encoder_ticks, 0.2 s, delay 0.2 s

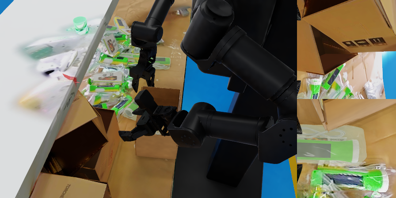R joints -56 -27 103 -98 -55 55 -10, 286 -42 68, 9 19 -98, 98 -19 5, 53. L joints 70 23 13 -140 20 12 2, 239 277 256, 81 -13 -58, -16 -99 0, 95. Camera -46 796 1082, 21 -61 -76, -94 -33 0
1414,1741,3220,933,1421,2674,1938,53,2839,2309,2195,451,2281,2188,2070,95

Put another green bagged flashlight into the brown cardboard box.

1431,1757,3220,970,1429,2656,1939,53,2839,2309,2195,451,2281,2188,2070,95
